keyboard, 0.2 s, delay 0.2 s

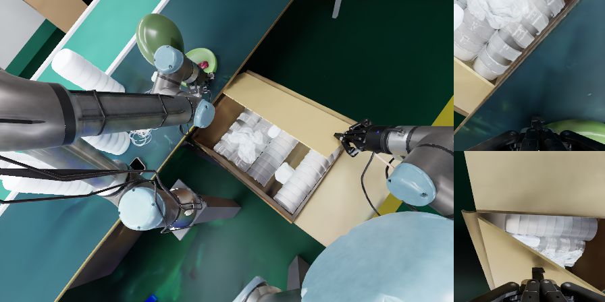R 167 719 233, -58 72 38, -54 0 -84, 0. L -308 680 516, -1 93 37, -100 0 -3, 0. Camera 698, -29 92 27, 95 31 0

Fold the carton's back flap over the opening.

R> a2 f10 s4 k1 l1 L> x1
